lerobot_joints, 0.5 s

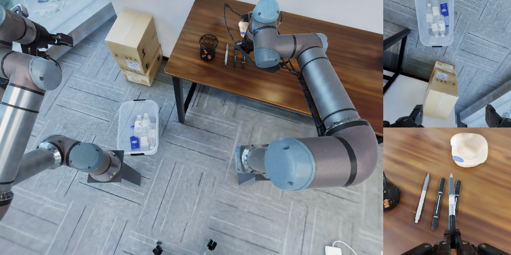R joints 93 -104 113 -117 -94 -179, 454 -273 130, 29 -6 -95, 2 -100 7, 9. L joints 72 -126 111 -103 -81 -16, 378 472 267, 49 0 -87, -1 100 -1, 87. Camera -201 -16 909, 35 0 -94, -1 -100 0
{"right_j1.pos": 92.6, "right_j2.pos": -103.7, "right_j3.pos": 113.5, "right_j4.pos": -117.2, "right_j5.pos": -94.4, "right_j6.pos": -178.8, "right_grip.pos": 10, "left_j1.pos": 72.3, "left_j2.pos": -125.7, "left_j3.pos": 110.8, "left_j4.pos": -102.6, "left_j5.pos": -81.3, "left_j6.pos": -15.7, "left_grip.pos": 100}

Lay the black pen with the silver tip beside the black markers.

{"right_j1.pos": 83.8, "right_j2.pos": -103.2, "right_j3.pos": 140.2, "right_j4.pos": -162.5, "right_j5.pos": -91.9, "right_j6.pos": -177.1, "right_grip.pos": 0, "left_j1.pos": 72.3, "left_j2.pos": -125.7, "left_j3.pos": 110.8, "left_j4.pos": -102.6, "left_j5.pos": -81.3, "left_j6.pos": -15.7, "left_grip.pos": 100}
